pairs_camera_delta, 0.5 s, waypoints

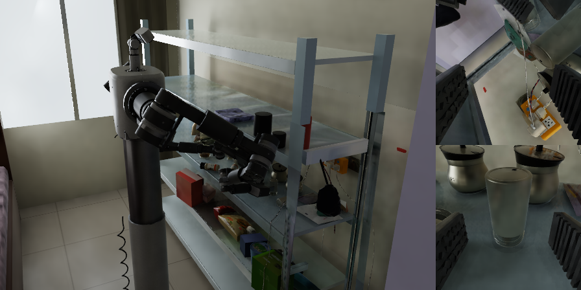R 243 207 1895, 72 4 69, 66 26 -70, 58. L 220 125 1924, 76 44 -48, 22 51 83, 58. Camera 904, 0 -94 -34

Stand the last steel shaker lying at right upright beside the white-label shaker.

R: position x=+35 y=+21 z=-93 rotation rx=-7.5 ry=+4.7 rz=+12.5 grip=+1 | L: rotation rx=+0.0 ry=+0.0 rz=+0.1 grip=+1
